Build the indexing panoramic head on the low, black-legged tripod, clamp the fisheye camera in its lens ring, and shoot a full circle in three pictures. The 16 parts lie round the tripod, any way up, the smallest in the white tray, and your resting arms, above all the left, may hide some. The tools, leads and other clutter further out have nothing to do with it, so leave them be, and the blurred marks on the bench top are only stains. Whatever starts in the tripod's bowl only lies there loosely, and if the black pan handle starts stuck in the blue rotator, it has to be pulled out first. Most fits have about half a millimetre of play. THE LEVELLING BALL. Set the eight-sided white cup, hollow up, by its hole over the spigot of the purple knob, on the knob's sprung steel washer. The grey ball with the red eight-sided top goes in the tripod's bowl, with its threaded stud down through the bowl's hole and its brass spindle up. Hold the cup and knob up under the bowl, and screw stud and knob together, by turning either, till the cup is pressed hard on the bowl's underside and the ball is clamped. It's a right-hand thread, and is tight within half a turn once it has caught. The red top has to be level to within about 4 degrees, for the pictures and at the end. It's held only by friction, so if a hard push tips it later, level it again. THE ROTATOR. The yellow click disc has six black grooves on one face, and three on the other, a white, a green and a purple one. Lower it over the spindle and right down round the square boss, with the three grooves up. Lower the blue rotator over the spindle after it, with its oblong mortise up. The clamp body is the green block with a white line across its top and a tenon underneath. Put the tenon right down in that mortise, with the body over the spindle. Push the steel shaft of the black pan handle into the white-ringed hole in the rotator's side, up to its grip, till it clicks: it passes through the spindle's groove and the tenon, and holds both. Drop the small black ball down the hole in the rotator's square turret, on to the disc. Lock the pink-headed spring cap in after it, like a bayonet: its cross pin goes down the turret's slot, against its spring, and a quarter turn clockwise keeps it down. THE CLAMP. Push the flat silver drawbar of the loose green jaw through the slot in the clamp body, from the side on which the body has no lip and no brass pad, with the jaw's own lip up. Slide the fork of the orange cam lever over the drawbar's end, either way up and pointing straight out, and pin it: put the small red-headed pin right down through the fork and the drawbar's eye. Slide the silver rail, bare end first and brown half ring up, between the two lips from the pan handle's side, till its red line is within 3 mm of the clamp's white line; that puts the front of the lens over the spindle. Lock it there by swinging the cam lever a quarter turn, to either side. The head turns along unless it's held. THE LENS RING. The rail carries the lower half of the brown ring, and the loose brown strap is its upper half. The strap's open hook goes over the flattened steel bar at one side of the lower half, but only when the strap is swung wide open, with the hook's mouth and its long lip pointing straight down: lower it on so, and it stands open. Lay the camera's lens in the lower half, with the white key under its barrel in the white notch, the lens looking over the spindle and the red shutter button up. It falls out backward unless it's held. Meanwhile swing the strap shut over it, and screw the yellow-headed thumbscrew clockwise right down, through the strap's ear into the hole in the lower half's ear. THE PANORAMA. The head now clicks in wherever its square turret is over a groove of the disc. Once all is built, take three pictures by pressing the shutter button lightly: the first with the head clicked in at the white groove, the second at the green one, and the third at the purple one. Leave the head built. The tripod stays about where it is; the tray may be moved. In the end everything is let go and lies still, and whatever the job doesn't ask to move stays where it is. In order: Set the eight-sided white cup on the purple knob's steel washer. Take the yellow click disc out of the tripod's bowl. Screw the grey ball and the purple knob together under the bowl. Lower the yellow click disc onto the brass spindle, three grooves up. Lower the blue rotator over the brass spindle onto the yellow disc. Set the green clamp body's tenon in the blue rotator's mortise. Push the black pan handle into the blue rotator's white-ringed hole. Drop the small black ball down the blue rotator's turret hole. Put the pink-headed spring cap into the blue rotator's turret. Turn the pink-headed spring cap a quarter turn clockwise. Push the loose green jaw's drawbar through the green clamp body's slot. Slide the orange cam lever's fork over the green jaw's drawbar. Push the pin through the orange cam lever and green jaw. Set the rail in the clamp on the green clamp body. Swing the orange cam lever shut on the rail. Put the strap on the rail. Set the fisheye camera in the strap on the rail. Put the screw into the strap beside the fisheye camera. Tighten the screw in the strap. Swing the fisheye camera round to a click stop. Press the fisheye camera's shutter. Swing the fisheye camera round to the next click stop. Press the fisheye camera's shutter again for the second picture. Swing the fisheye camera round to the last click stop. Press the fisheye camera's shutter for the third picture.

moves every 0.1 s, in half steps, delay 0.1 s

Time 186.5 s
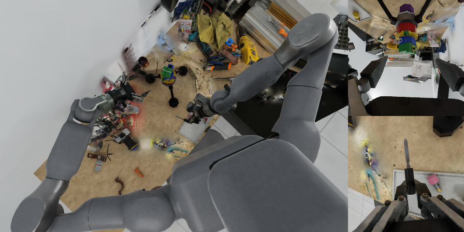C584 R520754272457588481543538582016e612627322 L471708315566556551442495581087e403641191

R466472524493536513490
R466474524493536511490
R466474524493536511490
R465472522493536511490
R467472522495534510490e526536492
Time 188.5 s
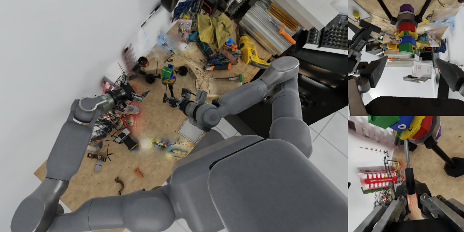C584 R490729299440570539571569485016e616680311 L471708315566556551442495581087e403641191

R489492513496510504490e494546470
R493494513498510504490
R493496509498508502490
R497496510e500532474
R497496514e506538466
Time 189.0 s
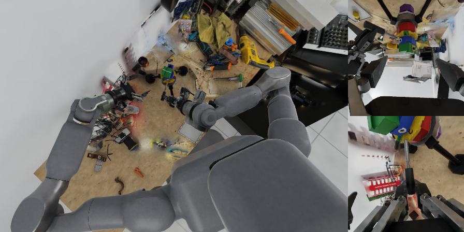C584 R488728302442570542568570477016e614690304 L471708315566556551442495581087e403641191

R499500510498504502490
R498498506
Re501510490
Re503510490
hold
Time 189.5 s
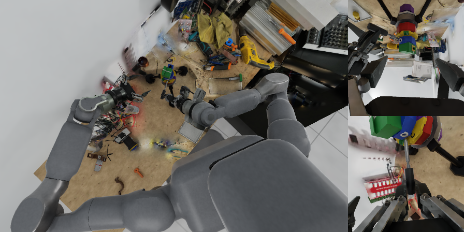C584 R488728303442570543567570476016e614695300 L471708315566556551442495581087e403641191

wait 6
R500500502
R500502504502502500490
R502502506e498528472
R502504502e501536462
R502504502
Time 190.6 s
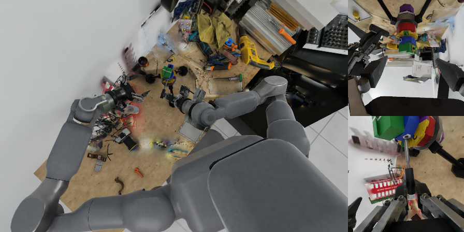C584 R488727304442569544567571477016e614698297 L471708315566556551442495581087e403641191

R502502504
R502500506e502520476
R505500508e504524470
R504504504
R502502506
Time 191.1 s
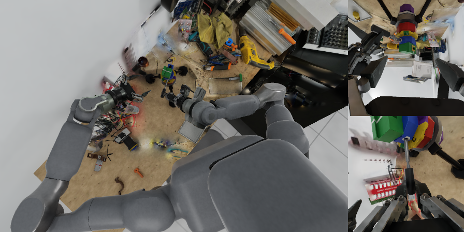C584 R488727305443569544567571476016e615704291 L471708315566556551442495581087e403641191

R503500510
R505500514e505514480
R507500516e504516476
R505502512
R503502510
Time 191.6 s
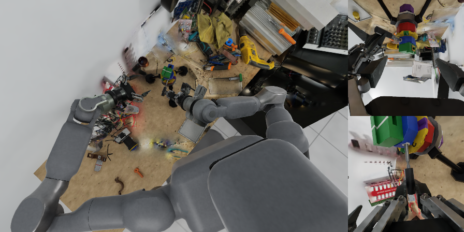C584 R489727307442569544567571476016e616705288 L471708315566556551442495581087e403641191

R503502512
R507502516
R507502516e503506490
R507502520e503506490
R507502522
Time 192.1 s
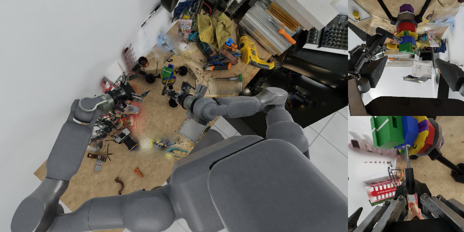C584 R490727309442569543567571476016e618706287 L471708315566556551442495581087e403641191

R505502512
R505502516
R507502516
R507502516
R505502516
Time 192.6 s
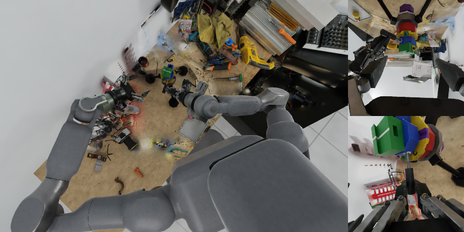C584 R490728311442569543567571476016e619706287 L471708315566556551442495581087e403641191

R505502516
R505502514
R507500516
R507500516
R507502516
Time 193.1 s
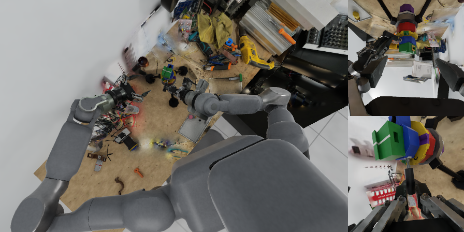C584 R491728314442569543567571476016e620705287 L471708315566556551442495581087e403641191

R505502516
R507500516
R507500514
R505500514
R505500514
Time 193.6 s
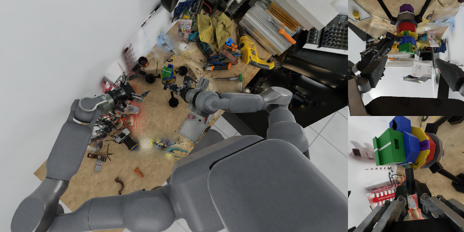C584 R492728316442569543567571476016e621704287 L471708315566556551442495581087e403641191

R505500514
R505500514
R505500510
R505500508
R502500504
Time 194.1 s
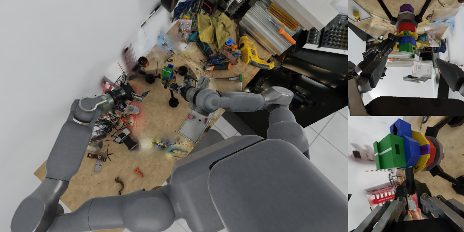C584 R492728317442569543567571476016e622704287 L471708315566556551442495581087e403641191

R502500504
R502500504
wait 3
R502500502500500498514
R500500502500500500508
R500500502500500500506
hold
R498500496
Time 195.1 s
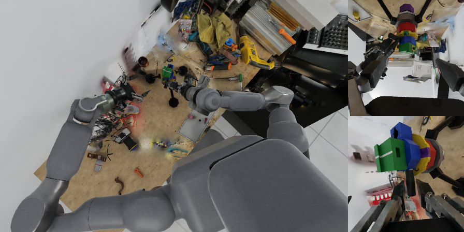C584 R493728318443569544567570476024e622703287 L471708315566556551442495581087e403641191

R498502496
R498500496
R498500496
R498500494
R498500494
R498500496
R498500496
R498500494
R498498496
R498498496
R498500494
R498500494
R498500494
R498500494
R498500494
R498500496
R498500496
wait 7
R504494496 L510508493496498504460
R509490491 L521516489492496507460
R522482493502498504500 L543524477489494509460
R532480494502496506500 L556534470485490511476
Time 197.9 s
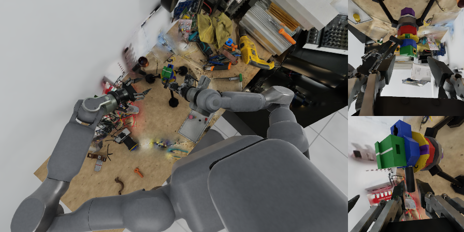C584 R493726316442569543567571476024e623703287 L473711314562560551439496579054e403641192

R532484498502496506500 L556528470487494509487
R536484502505494508540 L558528468487496509495
R544486503505490512540 L556534468485492511500
R552488505507490514540 L566536462483492509500
R557492508507490514536 L565538460483492509500
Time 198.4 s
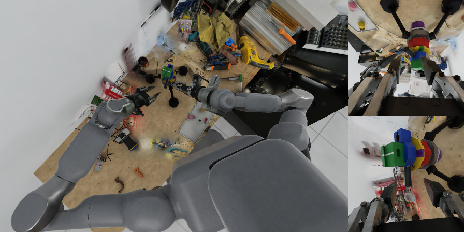C584 R502721315431561540560578484064e642692280 L486720307550573546432500573036e403642197

R558496504507488514524 L564540462483492511500
R561496508507488514514 L566536464483492511500
R561498506507488514500 L564534464483492511500
R561500510507488514500 L564536464483492511500e512502589
R561504510505488512500 L562536466485492511500e519494599
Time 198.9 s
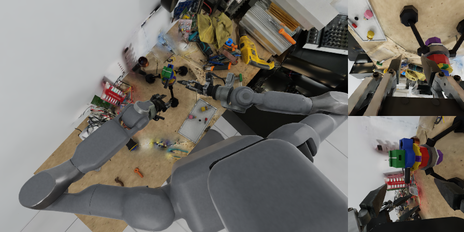C584 R512718314418547533549587495088e662672272 L499729299538584539425504566036e404645211

R557504510507490510500 L558538466485492513500
R553504511507490510500e522410497 L558538464483492513500
R548504505505490510500 L560538464483492513500
R539506509504494506500 L560534468485492511500e556482621
R528506506502494504500 L558536468483492511500e568470622
